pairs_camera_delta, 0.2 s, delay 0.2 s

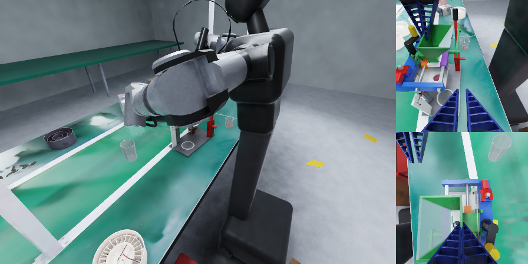R -40 -170 899, -32 94 13, -79 -34 51, 3. L -48 -73 783, 53 -2 85, 81 31 -50, 13. Camera 644, 0 -83 -56

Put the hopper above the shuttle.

R: position x=+0 y=+0 z=+2 rotation rx=+0.5 ry=+0.4 rz=+0.3 grip=+15 | L: position x=+0 y=+0 z=+0 grip=-1
